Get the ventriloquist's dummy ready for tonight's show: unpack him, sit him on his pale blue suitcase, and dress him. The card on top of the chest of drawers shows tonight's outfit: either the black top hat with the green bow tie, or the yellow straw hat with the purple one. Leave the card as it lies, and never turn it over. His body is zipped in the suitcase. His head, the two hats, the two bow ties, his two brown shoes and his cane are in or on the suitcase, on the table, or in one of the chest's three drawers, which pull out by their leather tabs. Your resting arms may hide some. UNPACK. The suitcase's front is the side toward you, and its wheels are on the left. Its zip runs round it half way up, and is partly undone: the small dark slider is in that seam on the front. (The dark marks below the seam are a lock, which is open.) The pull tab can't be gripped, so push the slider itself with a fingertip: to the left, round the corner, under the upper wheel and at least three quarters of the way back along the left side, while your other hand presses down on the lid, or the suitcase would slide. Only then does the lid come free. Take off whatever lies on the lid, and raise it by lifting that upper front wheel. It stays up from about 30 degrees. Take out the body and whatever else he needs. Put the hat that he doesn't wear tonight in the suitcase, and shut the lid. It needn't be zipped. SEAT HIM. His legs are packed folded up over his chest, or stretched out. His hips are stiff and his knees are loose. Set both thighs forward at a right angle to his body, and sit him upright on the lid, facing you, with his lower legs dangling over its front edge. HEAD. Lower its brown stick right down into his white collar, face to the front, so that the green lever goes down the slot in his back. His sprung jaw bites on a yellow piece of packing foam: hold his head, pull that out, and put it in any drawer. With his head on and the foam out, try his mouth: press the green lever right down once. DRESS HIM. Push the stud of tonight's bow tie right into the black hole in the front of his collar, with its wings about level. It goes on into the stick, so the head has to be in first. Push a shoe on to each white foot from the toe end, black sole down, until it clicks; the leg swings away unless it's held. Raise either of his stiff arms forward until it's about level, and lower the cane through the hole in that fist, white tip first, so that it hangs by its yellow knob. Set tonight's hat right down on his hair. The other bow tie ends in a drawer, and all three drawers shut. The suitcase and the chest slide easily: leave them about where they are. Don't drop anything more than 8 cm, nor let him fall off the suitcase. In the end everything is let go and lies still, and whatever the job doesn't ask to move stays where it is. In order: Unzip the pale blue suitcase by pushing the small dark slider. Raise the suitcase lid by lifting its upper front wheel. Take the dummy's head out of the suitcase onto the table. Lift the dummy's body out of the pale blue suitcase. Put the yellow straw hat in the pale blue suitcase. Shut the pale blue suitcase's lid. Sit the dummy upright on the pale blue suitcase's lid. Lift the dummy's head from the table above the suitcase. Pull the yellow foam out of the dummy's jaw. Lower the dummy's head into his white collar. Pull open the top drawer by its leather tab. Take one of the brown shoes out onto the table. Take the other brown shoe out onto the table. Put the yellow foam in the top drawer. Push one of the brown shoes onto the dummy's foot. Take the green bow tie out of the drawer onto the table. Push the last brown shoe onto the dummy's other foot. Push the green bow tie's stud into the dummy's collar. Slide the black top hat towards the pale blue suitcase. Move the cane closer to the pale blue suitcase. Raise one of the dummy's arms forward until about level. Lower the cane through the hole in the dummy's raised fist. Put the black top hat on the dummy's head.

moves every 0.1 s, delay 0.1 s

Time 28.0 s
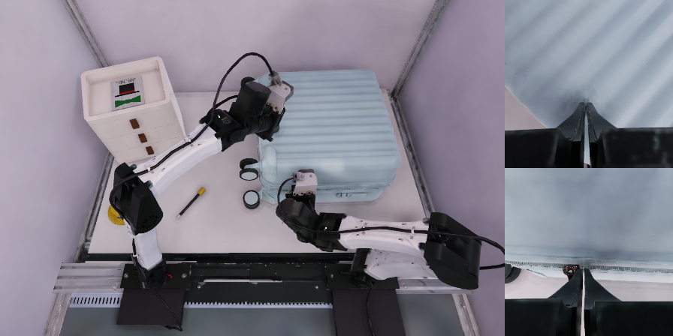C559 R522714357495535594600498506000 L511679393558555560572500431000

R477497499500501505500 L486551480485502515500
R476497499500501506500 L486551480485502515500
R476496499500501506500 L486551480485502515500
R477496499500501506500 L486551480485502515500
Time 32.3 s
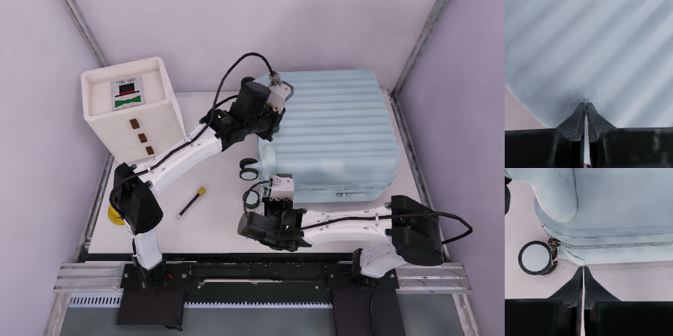C559 R513703350503539592600501496000 L511679393557555561572501431000

R565465494471497490500 L497496490493502504500
R561467494467495490500 L499482493496502501500
R553466501465493492500 L493474482503504503514
R545465506465490495500 L487465473511507504508
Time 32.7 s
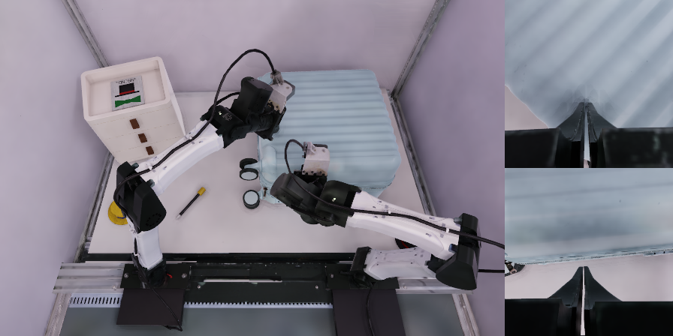C559 R533687354510558581599497489000 L510679392556559558572501430001

R537470517470487498500 L479460461521510508507
R529475526474484500500 L472456450530512511500
R526489535478481501500 L472454454537511512500
R525495542481479503500 L477452466543509511500
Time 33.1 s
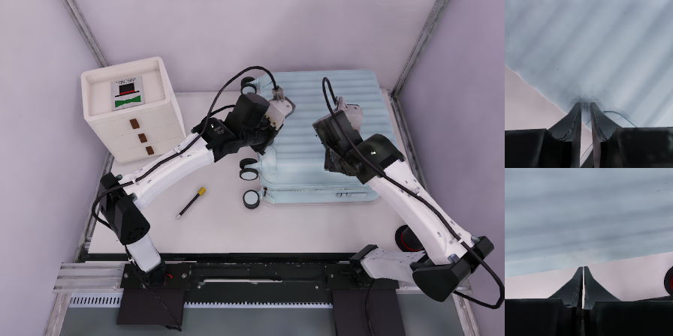C559 R549675363513573567599494488000 L504679379555560558562517424007

R526504543485478506500 L486454480546505510500
R527509542487478508500 L491459487547502510500
R511519528492480508500 L497464490546498510500
R496526516497483508500 L499465490546496510500
